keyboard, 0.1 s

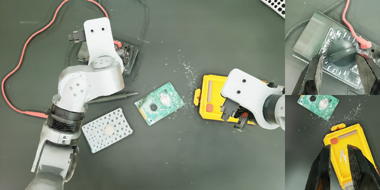R 151 610 93, -47 85 24, 47 1 88, 20. L -90 681 214, -11 86 51, 98 1 19, 41. Camera 714, -2 98 17, 100 2 0

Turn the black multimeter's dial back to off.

R> x1 L> a1 r5 e1 z6
